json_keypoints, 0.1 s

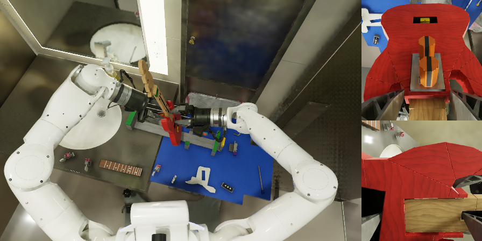R 467 -32 253, 16 96 -24, 5 23 97, 75. L 472 4 290, -9 -79 -60, 99 -10 -2, 47. Camera 40 -39 1083, 44 -2 -90, -2 -100 1
{"right": {"points": [447.6, -147.2, 282.0, 464.5, -43.5, 207.1, 468.8, -21.1, 299.7]}, "left": {"points": [482.3, 99.3, 362.3, 504.7, 0.8, 289.5, 438.5, 7.4, 290.6]}}

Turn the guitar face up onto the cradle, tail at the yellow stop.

{"right": {"points": [447.2, -147.1, 282.3, 464.7, -38.6, 227.0, 467.2, -25.7, 279.5]}, "left": {"points": [482.2, 99.1, 362.6, 510.6, 0.1, 289.7, 432.8, 7.8, 290.9]}}
